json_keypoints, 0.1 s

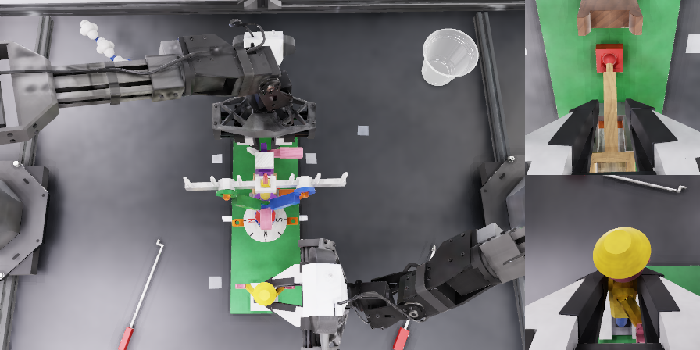R -128 -10 111, 1 87 -50, 100 -2 0, 18. L 104 -4 91, -11 -1 -99, -1 -100 1, 19. Camera -156 -7 800, 29 1 -96, -1 -100 -1
{"right": {"points": [-129.5, -114.6, 170.8, -146.9, -10.0, 111.4, -109.0, -10.6, 111.3]}, "left": {"points": [116.2, -3.7, 209.9, 103.4, -23.9, 90.7, 103.8, 15.1, 90.4]}}

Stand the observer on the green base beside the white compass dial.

{"right": {"points": [-129.6, -114.2, 172.5, -152.8, -10.1, 112.1, -102.9, -11.0, 112.0]}, "left": {"points": [116.2, -3.7, 209.9, 103.3, -24.4, 90.7, 103.8, 15.5, 90.4]}}
